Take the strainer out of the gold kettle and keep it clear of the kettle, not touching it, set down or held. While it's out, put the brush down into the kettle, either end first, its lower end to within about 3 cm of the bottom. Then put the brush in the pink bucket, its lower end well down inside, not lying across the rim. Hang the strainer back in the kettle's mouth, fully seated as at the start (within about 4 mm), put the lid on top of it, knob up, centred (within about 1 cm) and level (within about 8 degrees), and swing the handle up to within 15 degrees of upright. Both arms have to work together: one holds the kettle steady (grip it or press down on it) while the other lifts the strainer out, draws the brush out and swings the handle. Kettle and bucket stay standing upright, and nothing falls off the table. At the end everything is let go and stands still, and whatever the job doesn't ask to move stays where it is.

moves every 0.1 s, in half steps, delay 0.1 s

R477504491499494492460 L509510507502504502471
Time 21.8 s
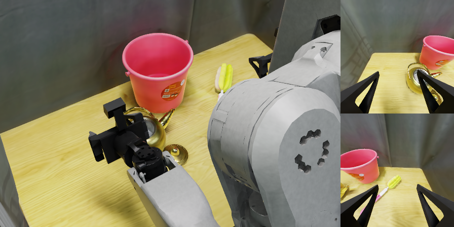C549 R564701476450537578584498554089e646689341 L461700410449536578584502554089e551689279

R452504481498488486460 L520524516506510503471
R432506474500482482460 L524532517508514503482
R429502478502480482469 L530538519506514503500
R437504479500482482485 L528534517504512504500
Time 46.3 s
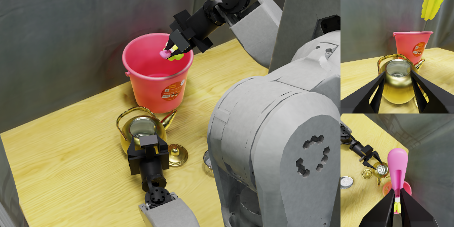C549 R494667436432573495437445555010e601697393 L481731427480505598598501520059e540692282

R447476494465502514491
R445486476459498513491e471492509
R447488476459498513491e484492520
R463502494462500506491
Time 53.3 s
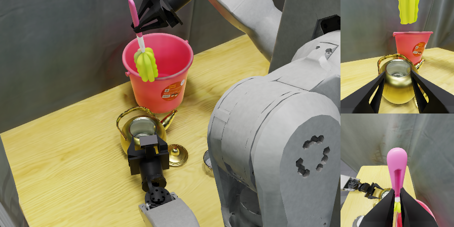C549 R478657450421551467456489589010e597688419 L481731427480505598598501520059e540692282

R504500554510506497491
R503522560509508495491 L500500500
R504534572509510493491
R506522552505508495491
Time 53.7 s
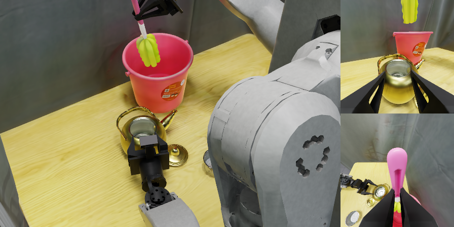C549 R478658459421554473459485590010e597686424 L481731427480505598598501520059e540692282

R500530538504506496491
R496546537504506496491
R495566545503510494491e492506483
R499546528503506494491e490506483
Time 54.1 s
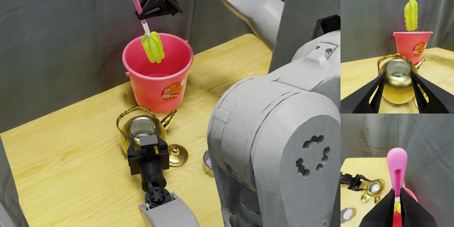C549 R479667471422559481464482592010e598686425 L481731427480505598598501520059e540692282

R495548511500504496491
R491560505498504496491
R489576511497508494491
R495558505498504496491
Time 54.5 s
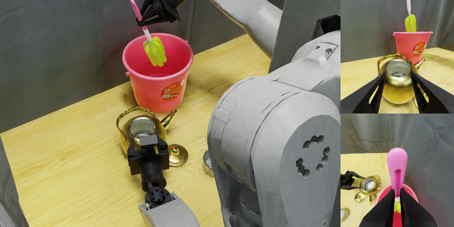C549 R478675474422561484468483593010e597687422 L481731427480505598598501520059e540692282

R491556495498502496491
R489562493498504496491
R487574493498506496491
R493556491
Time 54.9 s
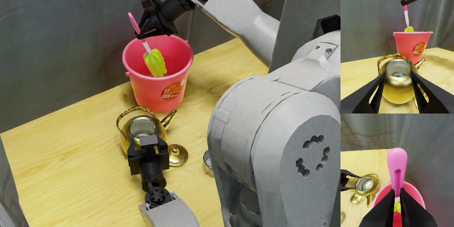C549 R476688475423562487472485595010e597689418 L481731427480505598598501520059e540692282

R499552490496500496491
R500546498
R500542502
R502536500500502500491
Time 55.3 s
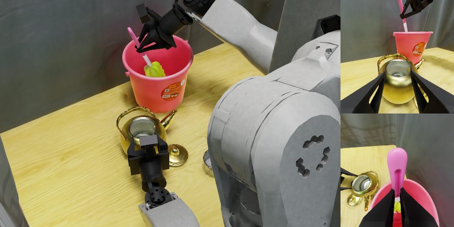C549 R476697475424564486471487595010e597690415 L481731427480505598598501520059e540692282

R502530498
R502524498
R502518500
R504516504
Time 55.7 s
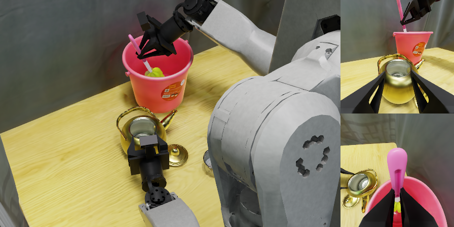C549 R476703474424564487472487595010e598691413 L481731427480505598598501520059e540692282

R504516504
R504516504
R504518502
R502510502498500500540
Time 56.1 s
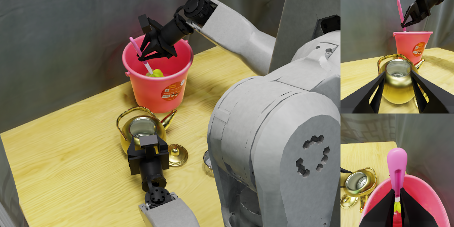C549 R477705475424564487472486595010e598691413 L481731427480505598598501520059e540692282

R502504500498500500540
R502502500500500500533
R502502498500500500512
R500502498
